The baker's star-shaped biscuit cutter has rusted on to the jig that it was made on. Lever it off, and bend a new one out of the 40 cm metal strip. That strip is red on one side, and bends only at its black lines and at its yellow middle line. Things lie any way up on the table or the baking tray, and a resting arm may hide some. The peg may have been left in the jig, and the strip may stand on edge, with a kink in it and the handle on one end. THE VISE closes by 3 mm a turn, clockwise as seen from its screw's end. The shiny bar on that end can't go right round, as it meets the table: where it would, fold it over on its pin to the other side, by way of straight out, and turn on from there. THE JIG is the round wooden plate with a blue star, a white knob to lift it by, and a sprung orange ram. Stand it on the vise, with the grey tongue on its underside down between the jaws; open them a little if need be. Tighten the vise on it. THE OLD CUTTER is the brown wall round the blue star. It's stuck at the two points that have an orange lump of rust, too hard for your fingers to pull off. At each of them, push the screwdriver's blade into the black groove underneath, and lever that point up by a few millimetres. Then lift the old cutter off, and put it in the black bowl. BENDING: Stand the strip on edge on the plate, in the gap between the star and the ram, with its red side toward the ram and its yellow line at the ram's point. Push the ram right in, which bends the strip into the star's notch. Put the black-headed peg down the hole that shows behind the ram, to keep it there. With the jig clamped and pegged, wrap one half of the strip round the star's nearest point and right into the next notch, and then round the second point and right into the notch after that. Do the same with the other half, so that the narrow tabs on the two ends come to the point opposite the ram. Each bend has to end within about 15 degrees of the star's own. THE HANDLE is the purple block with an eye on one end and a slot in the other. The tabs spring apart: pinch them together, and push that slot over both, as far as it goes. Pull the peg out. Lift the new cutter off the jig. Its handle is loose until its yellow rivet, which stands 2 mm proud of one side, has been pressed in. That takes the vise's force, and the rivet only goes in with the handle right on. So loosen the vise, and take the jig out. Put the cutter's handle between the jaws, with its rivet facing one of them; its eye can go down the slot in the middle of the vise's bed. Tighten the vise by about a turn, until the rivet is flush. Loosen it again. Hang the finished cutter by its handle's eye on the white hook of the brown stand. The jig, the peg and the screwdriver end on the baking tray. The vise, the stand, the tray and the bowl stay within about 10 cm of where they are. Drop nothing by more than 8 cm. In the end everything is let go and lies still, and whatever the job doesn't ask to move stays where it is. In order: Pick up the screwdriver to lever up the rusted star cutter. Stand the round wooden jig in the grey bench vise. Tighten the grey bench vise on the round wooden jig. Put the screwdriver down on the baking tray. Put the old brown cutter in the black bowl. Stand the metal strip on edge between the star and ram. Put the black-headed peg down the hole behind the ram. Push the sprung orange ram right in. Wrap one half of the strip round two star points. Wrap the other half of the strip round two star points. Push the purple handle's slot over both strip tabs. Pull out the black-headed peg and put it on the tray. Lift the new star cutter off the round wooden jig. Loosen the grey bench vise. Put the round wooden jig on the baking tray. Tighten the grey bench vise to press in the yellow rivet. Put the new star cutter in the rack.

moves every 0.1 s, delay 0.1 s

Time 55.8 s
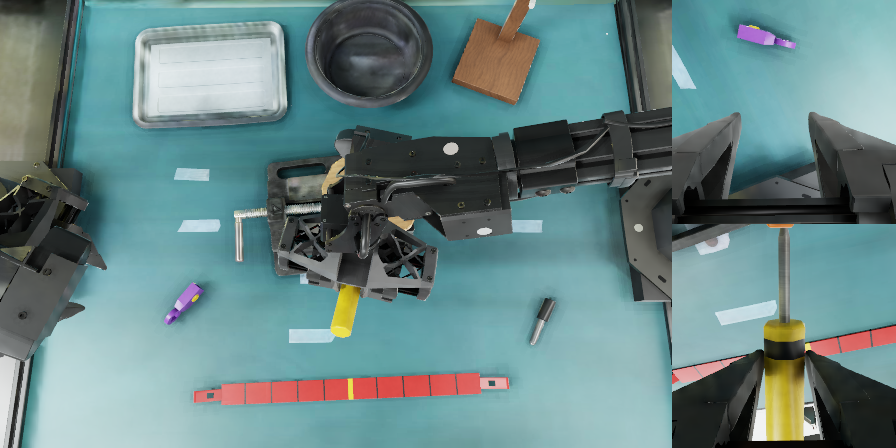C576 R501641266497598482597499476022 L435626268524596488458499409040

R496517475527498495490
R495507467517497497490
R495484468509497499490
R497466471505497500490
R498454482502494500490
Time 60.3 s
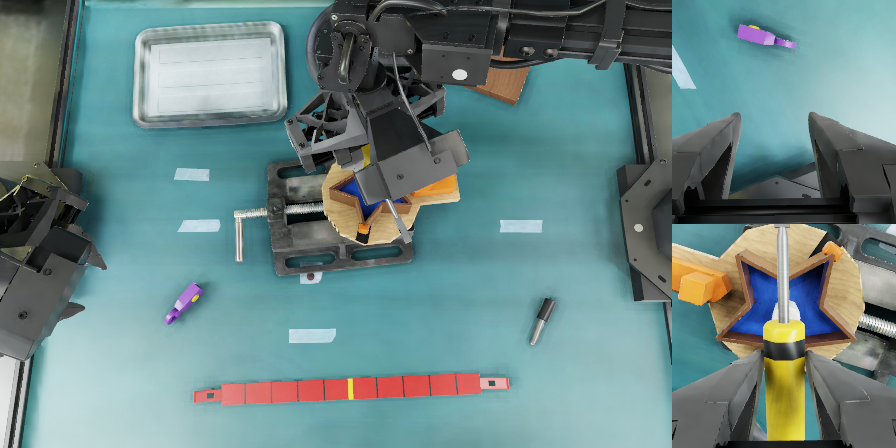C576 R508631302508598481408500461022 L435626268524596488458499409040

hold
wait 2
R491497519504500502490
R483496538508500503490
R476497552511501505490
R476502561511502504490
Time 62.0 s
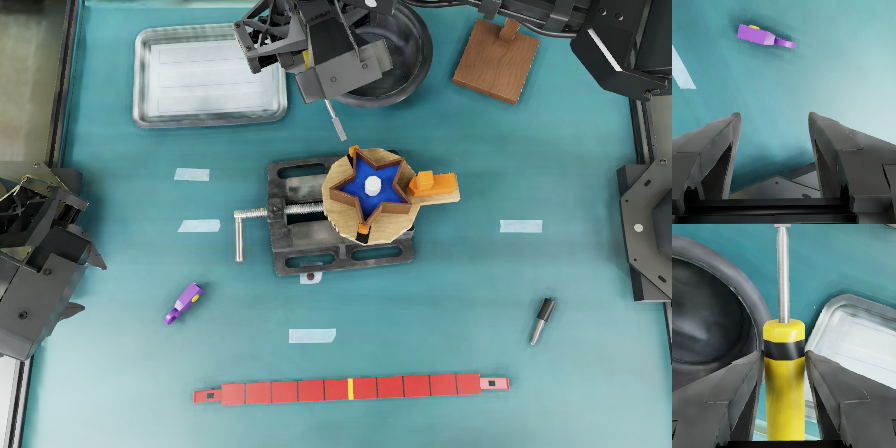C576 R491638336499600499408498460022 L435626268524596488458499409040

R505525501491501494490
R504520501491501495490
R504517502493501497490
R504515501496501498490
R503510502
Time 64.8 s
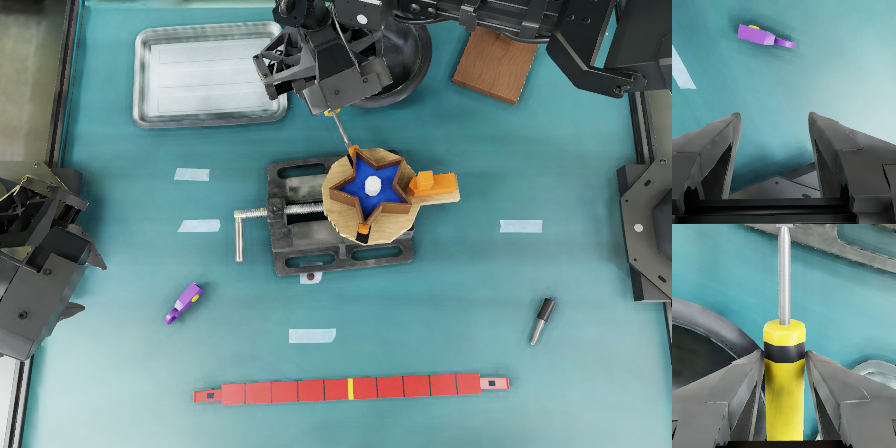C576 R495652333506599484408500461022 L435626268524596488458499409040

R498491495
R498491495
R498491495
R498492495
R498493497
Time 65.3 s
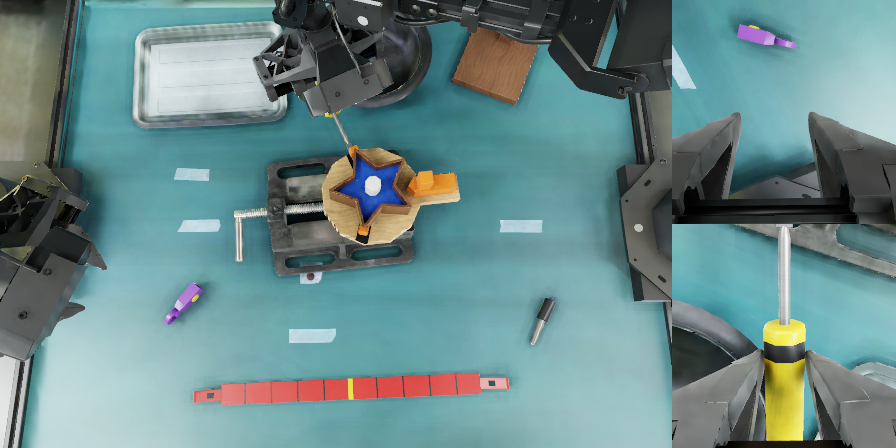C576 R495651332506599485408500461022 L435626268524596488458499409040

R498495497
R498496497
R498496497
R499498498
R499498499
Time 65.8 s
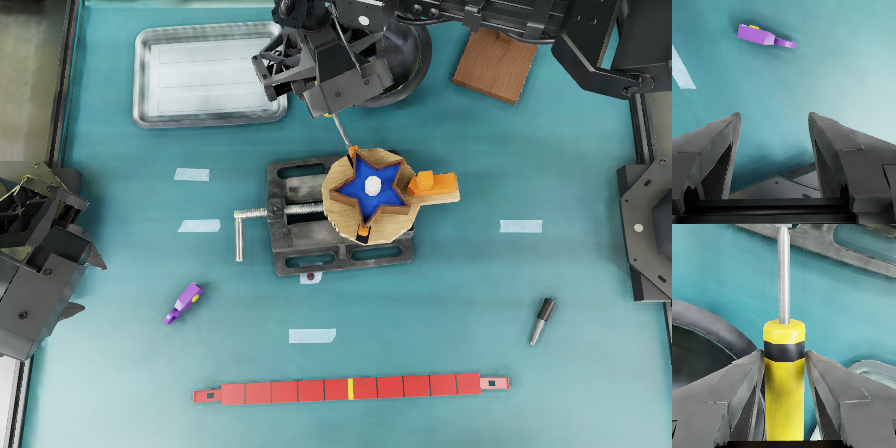C576 R495650332506599485408500460022 L435626268524596488458499409040

hold
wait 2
R500495498506500503490
R501489498513500506490
R501485496518499508490
R502485496519499508490
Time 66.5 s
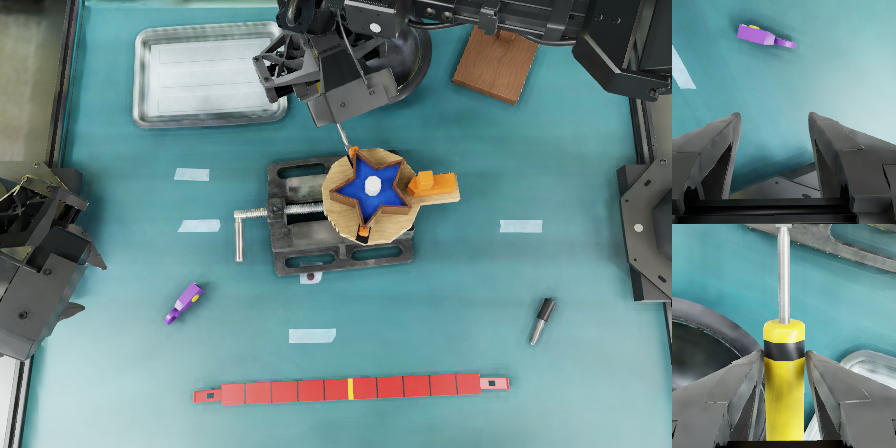C576 R495647331501600494408499461022 L435626268524596488458499409040

R503486496519499508490
R503486494520499508490
R503485492520498508490
R503485490520497508490
R502491492513497505490
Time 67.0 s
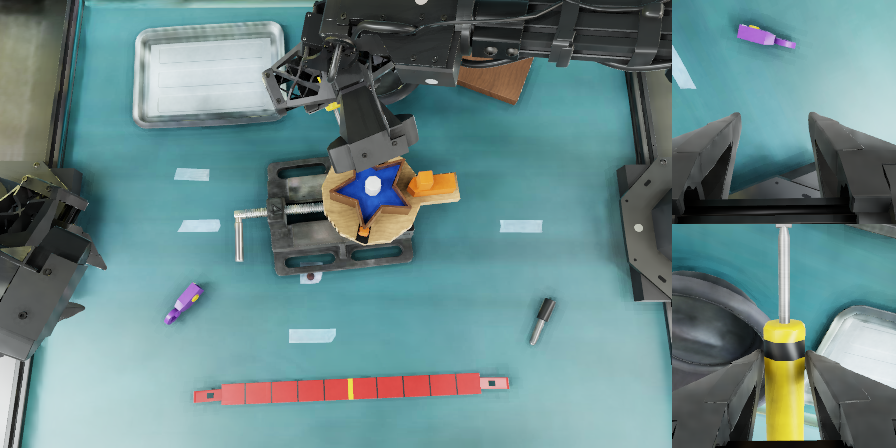C576 R496640329490597523407499463022 L435626268524596488458499409040

R501499496507497501490
R501506501
R500507502
R500507502
R501507502
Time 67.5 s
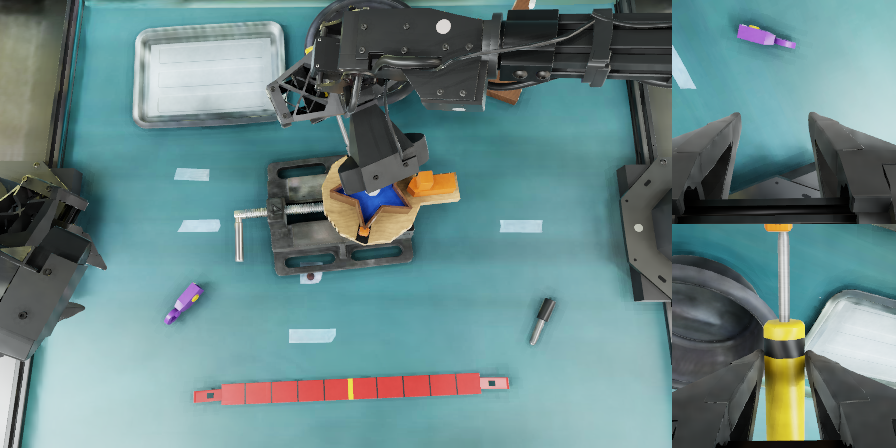C576 R497636327486594531408499461022 L435626268524596488458499409040

R501507502
R500507502
R501506502
R500506502
R501506502
R501505502
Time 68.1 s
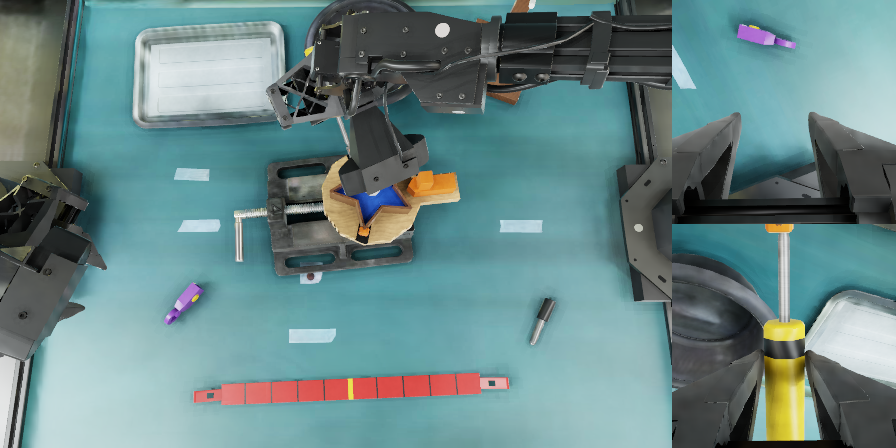C576 R497637327486594532408500460022 L435626268524596488458499409040

R501504501
R502503501
R501502500
hold
hold
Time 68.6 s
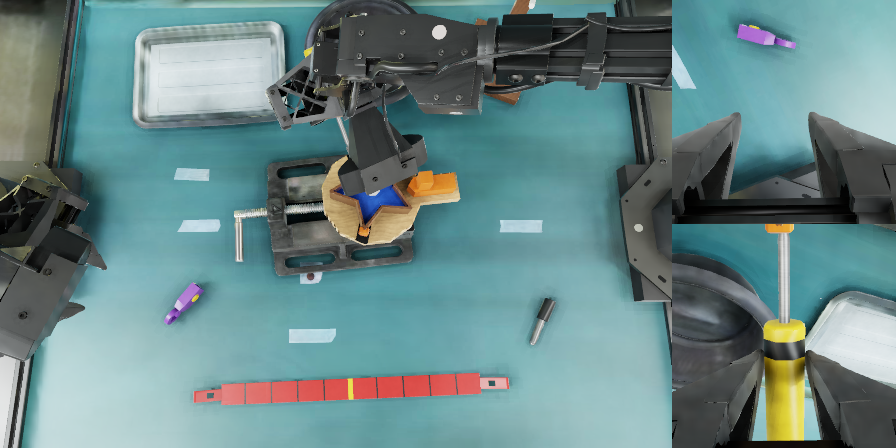C576 R496638327486594532408500460022 L435626268524596488458499409040

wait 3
R498510506487501494490
R495518512474500489490
R493523513468501486490
R492520514470501488490
R489505519483501495490
R487492525495501501490
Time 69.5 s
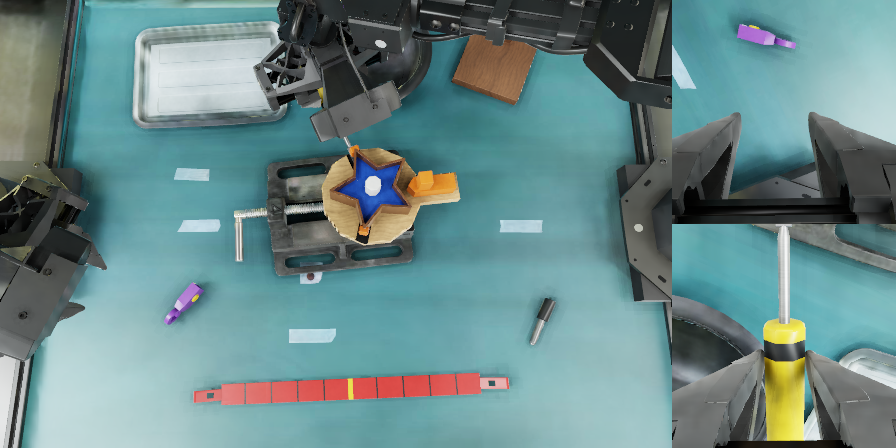C576 R495648331504600496408502460022 L435626268524596488458499409040

R488476522505500505490
R491467515509500507490
R487469509506509509490
R481469506502518511490
R475474504496527512490
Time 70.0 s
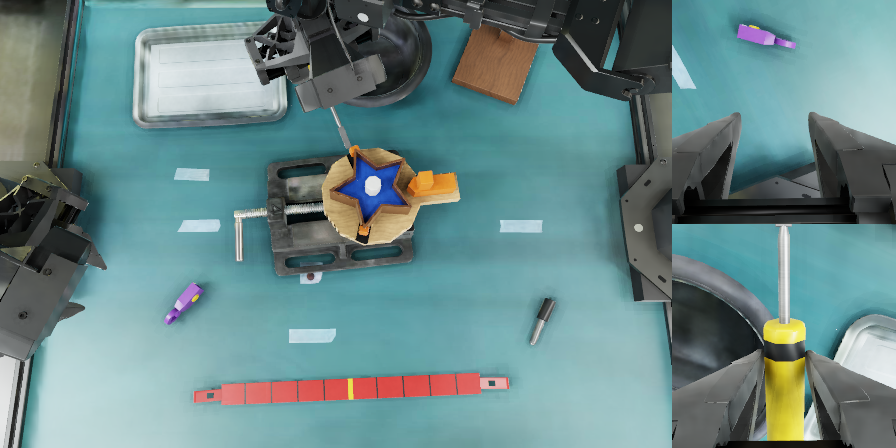C576 R493646338502600497406501467022 L435626268524596488458499409040

R472484505491532512490
R472494506488535512490
R472495509488537512490
R472494509488537512490
R471493508488537513490
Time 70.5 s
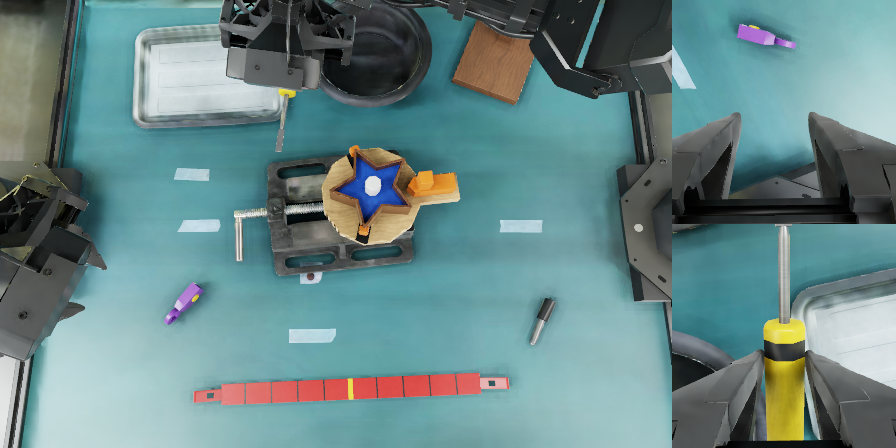C576 R482646337486598485403489519022 L435626268524596488458499409040

R470493507488537513490
R470493507489537513490
R472497508488537512490
R472497507488537512490
R472496508488537512490
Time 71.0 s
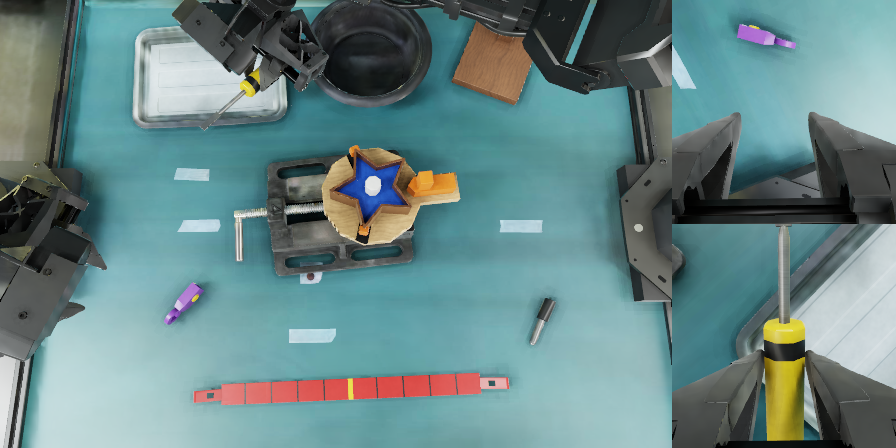C576 R471649338463591483432486571022 L435626268524596488458499409040

R472495508488537512490
R473495508488535511490
R473496506489534510490
R476501504493527507490
R479505500496520503490
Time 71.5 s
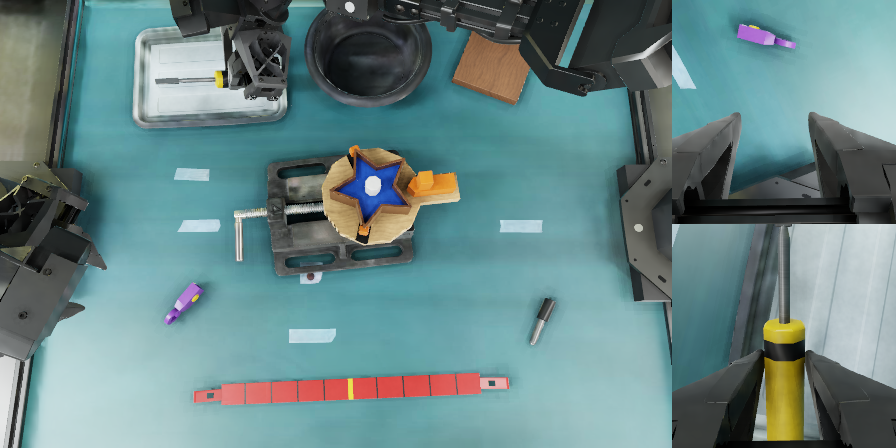C576 R461654342445584493487499599022 L435626268524596488458499409040

R484510499499510499490
R487509500502504496490
R490505502503501498490
R492501503503500501490
R494498503502500502490
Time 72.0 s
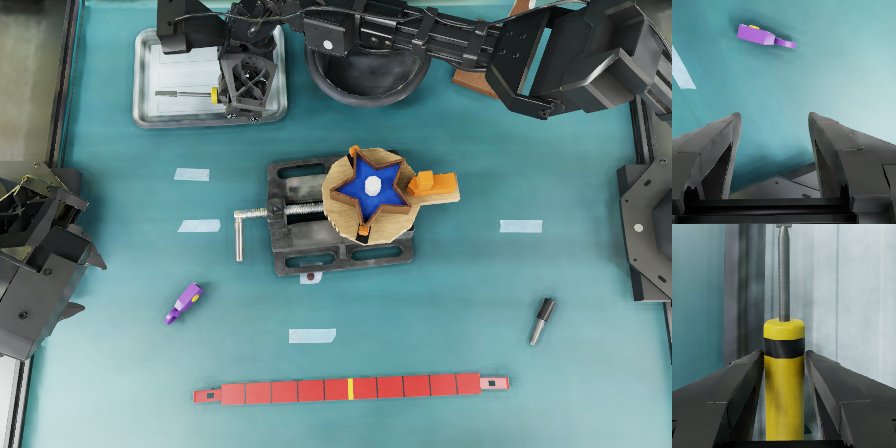C576 R459663341451587496495502600022 L435626268524596488458499409040

R494494503502501502490
R494490503502500503490
R494488503502500503490
R494487503502500504490
R494487503502501504490
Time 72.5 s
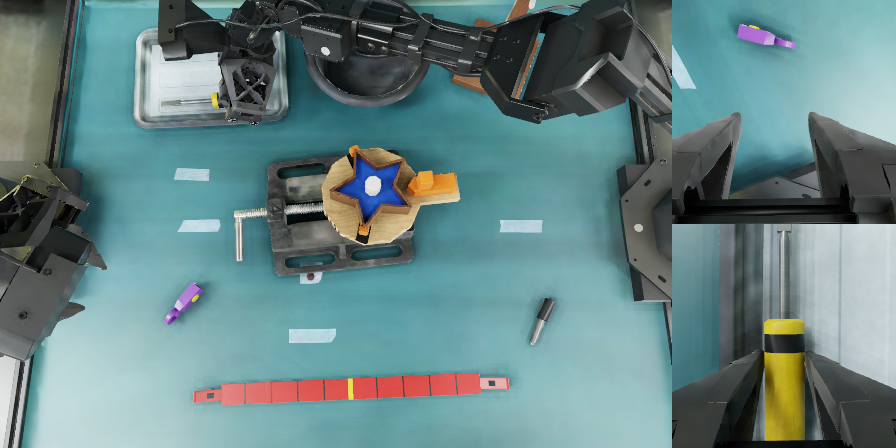C576 R459666341452588496495502600022 L435626268524596488458499409040

R494487502502500503490
R496489501
R496489500
R497491500
R497491500
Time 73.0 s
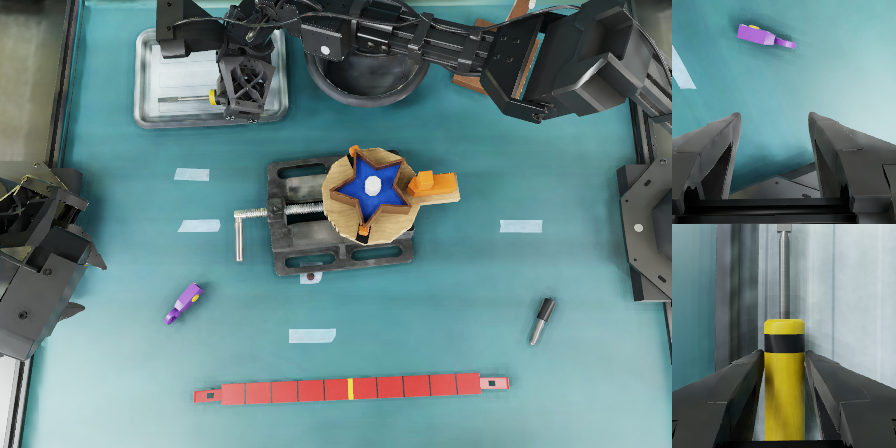C576 R458665342451587498496500600022 L435626268524596488458499409040

R498493500
R499494500
R499494499
R499496500
R499495500
R499497500
R500497501
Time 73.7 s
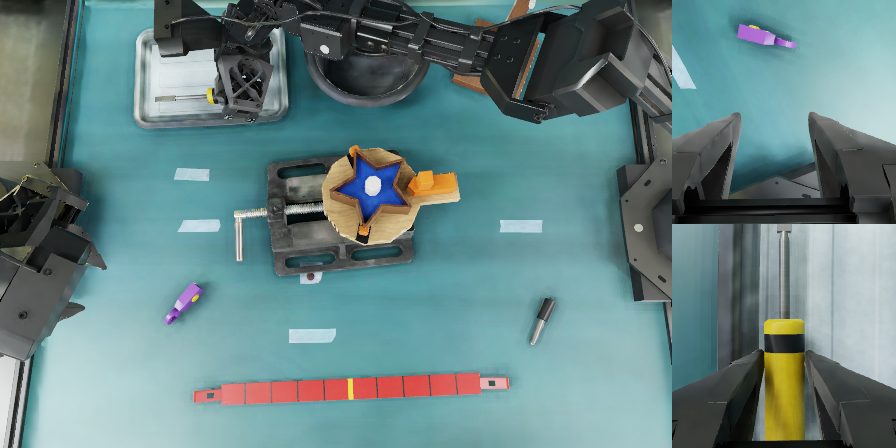C576 R458663342451587498495500600022 L435626268524596488458499409040

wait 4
R501502501
hold
hold
R500503500
R500507500
R501509501
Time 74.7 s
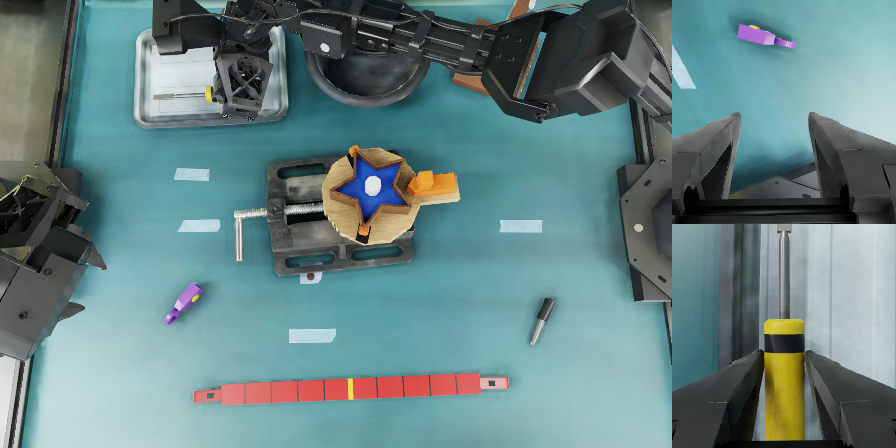C576 R457663342450587498495500600022 L435626268524596488458499409040

R501513499
R502512500
R502511499
R503511498
R503511499
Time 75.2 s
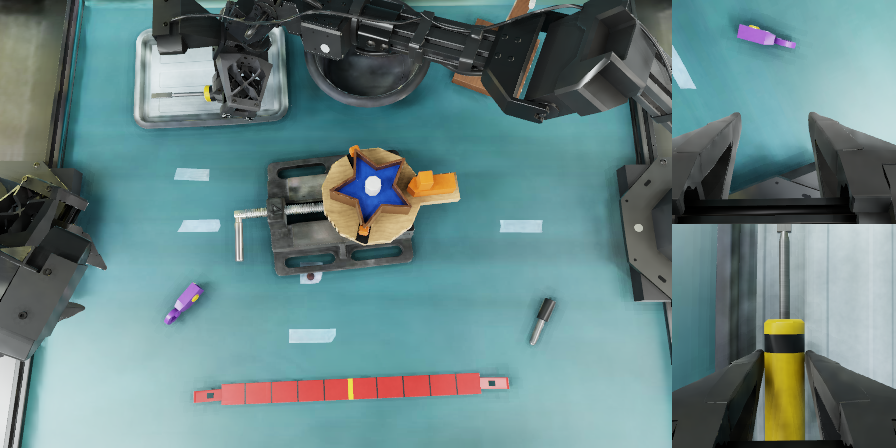C576 R457663342449586499496499600022 L435626268524596488458499409040

R503510498
R503510500
R502509499
R501507499
R501507499
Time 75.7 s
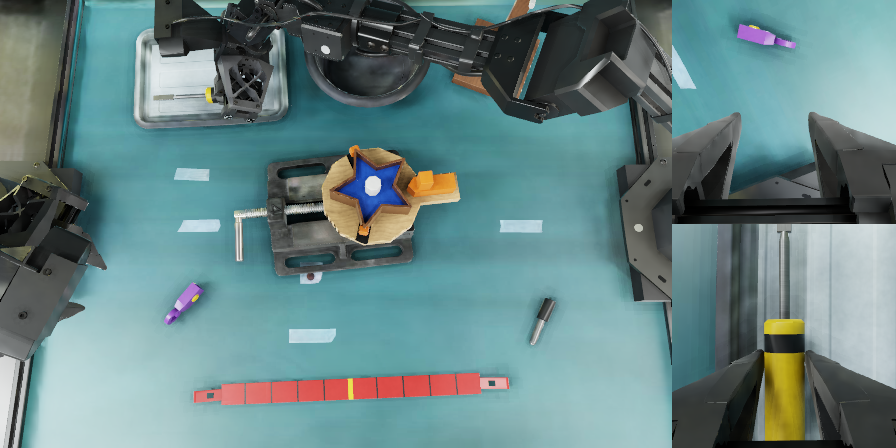C576 R457664342449586498495499600022 L435626268524596488458499409040

R501507499
R501506499
R501504501
hold
hold
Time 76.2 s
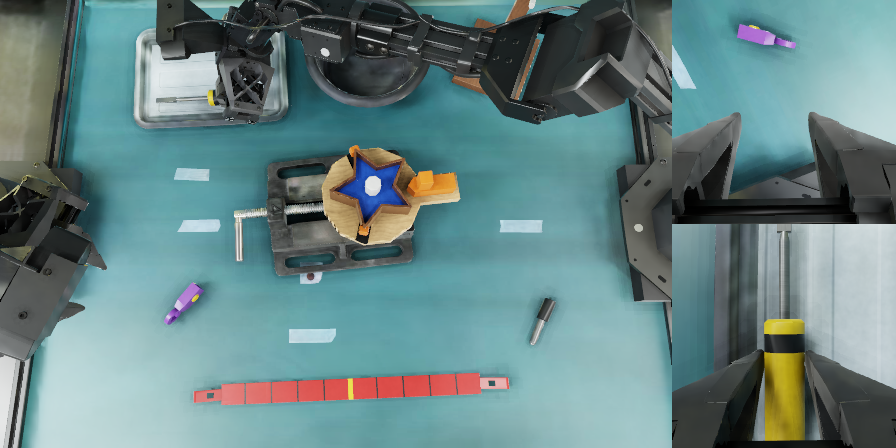C576 R457665342450587498495500600022 L435626268524596488458499409040

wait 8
R500499500500501501514
hold
hold
R500497499499500500491
R501497499500500500490
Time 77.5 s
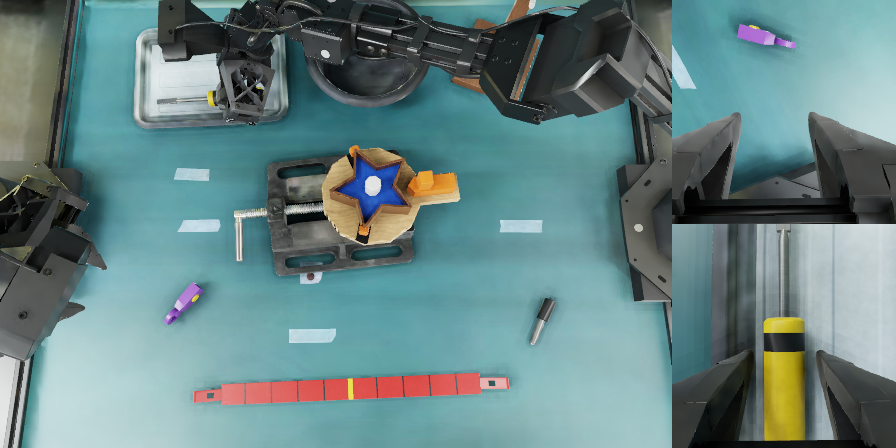C576 R458666342450587498496500600030 L435626268524596488458499409040

R500497501500500500494
R499496500
R499495501
R498495501
R501490501500500501506
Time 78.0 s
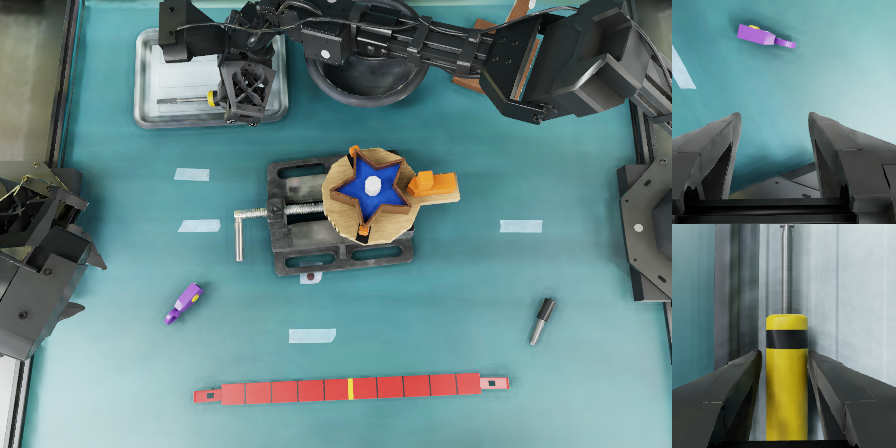C576 R458666341451587497496500600025 L435626268524596488458499409040

R504487501500500501506
R512478500
R517470497500500500500
R526462489501500496506
R533459482501500493506
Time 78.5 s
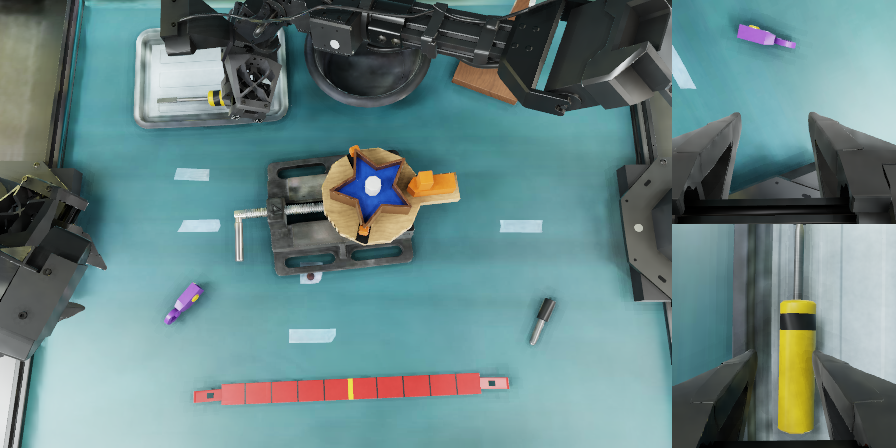C576 R462659340451587497495500600031 L435626268524596488458499409040

R537459475501499492509
R538460470501498491507
R539462466501498490509
R540465467501499490506
R543472466501498489510
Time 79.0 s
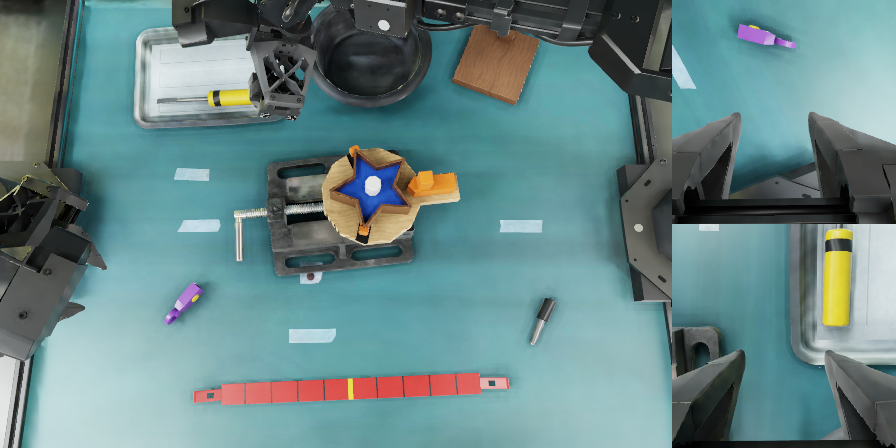C576 R477640330461592498495500600045 L435626268524596488458499409040

R545479466501498488507
R548490464501498486512
R549498463501499485509
R551505462501498483513
R552507461501498483509
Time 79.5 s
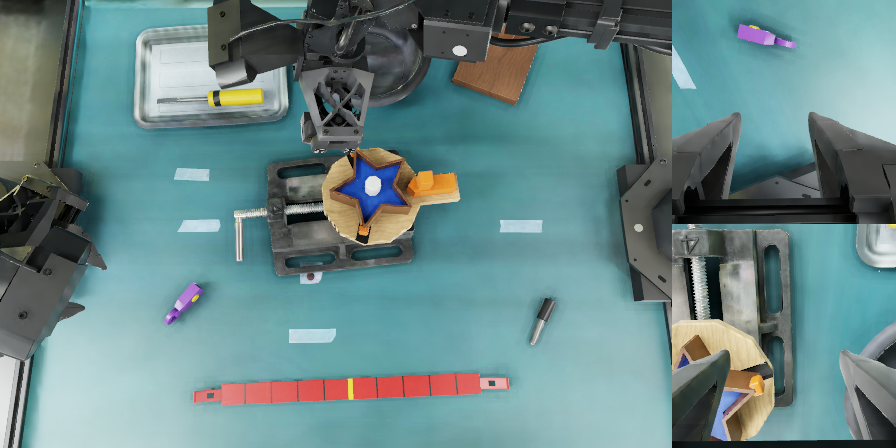C576 R495631314478597499493500600063 L435626268524596488458499409040

R549509465501498484512
R545509468501498486508
R533509478501499489505
R524508485501499491500
R515508493501500494500
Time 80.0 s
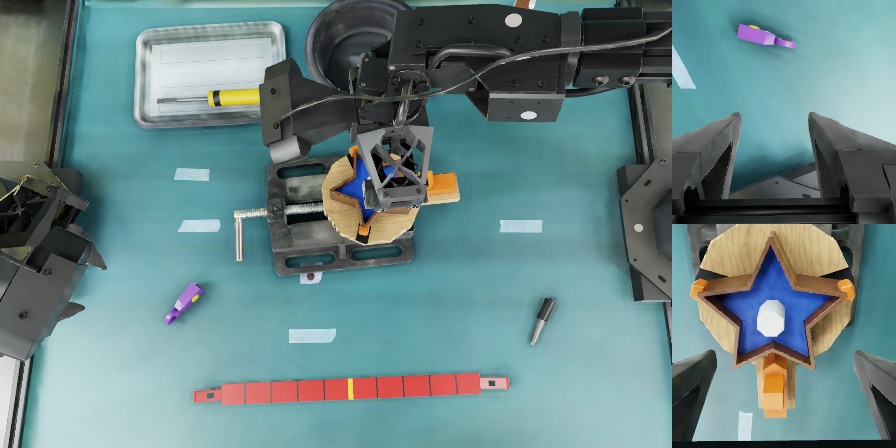C576 R512631300495600499491501600077 L435626268524596488458499409040

R509508497500500496500
R506508499500500497500
R505509499500500497500
R504508499500500497500
R503508499500500497500
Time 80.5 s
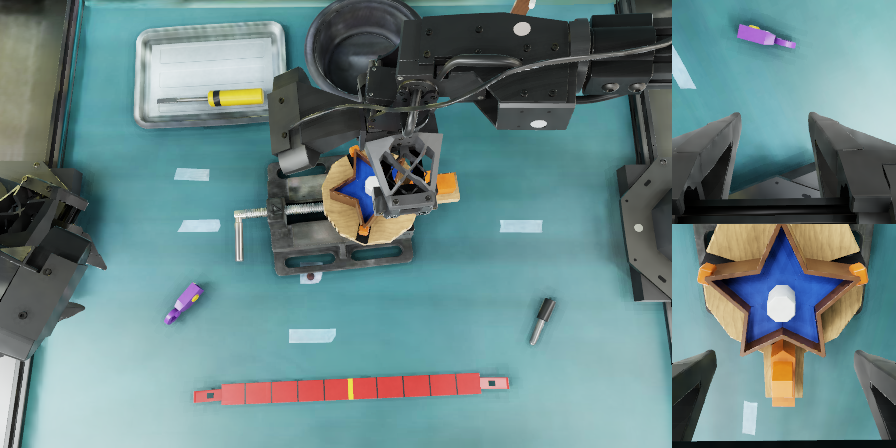C576 R514631299496600499491501600077 L435626268524596488458499409040

R503507499
R503507499
R502506499
R501505499
R500503500
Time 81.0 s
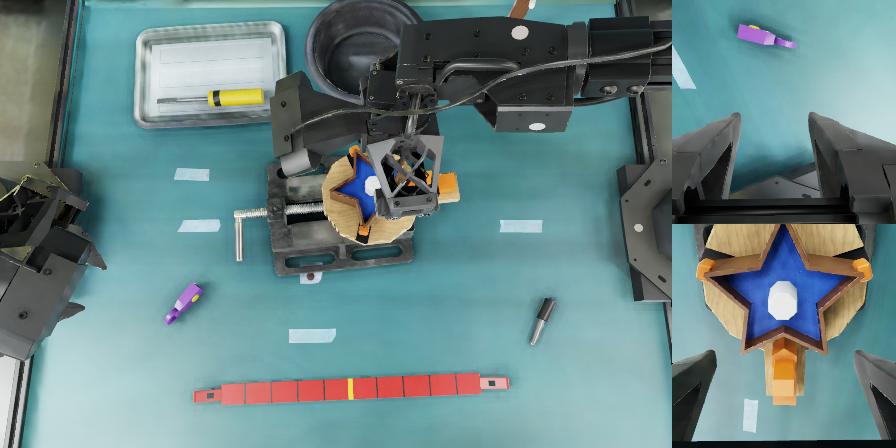C576 R514633299498600499491501600077 L435626268524596488458499409040

R500502500
hold
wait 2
R500514500
R500528500
R501532499
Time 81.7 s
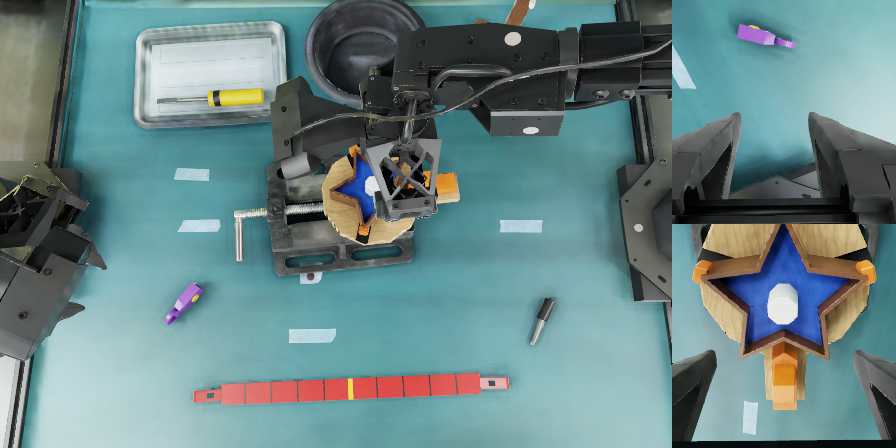C576 R515636299499600499491501600077 L435626268524596488458499409040

R500529499
R500520500
R500513501
R501506500
R501503500
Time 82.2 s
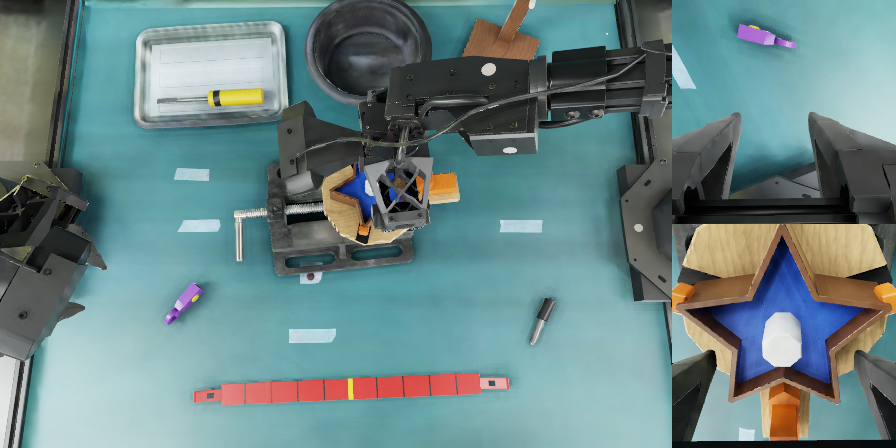C576 R515645299499600499491501600077 L435626268524596488458499409040

hold
hold
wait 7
R500500500500500500460
R500500500500500500460
R499500500500500500460
